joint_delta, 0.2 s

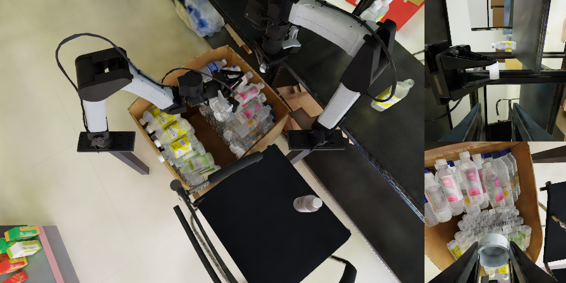R joints 45 98 92 -86 -1 109, 208 -187 172, -3 -1 -100, -90 -43 3, 31. L joints -75 112 49 62 -10 89, 167 -97 164, 43 -90 -3, -2 2 -100, 32. Camera -291 2 829, 33 -1 -94, -1 -100 0

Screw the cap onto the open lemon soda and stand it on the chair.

R509499513493511511496 L508528544488511503499
